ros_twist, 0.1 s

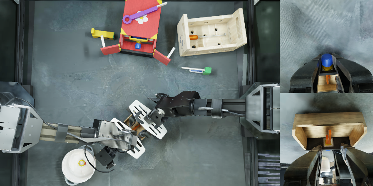R -67 2 36, -36 38 -85, -72 -70 0, 32. L -89 32 18, -4 3 -100, 72 70 -1, 17. Camera 3 4 952, 7 -2 -100, 0 -100 2

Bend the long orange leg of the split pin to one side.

right_twist: {linear: {x: 0.019, y: -0.006, z: -0.011}, angular: {x: 0.01, y: 0.02, z: 0.01}}
right_gripper: {position: 0.025}
left_twist: {linear: {x: 0.000, y: 0.000, z: 0.000}, angular: {x: 0.00, y: 0.00, z: 0.00}}
left_gripper: {position: 0.000}
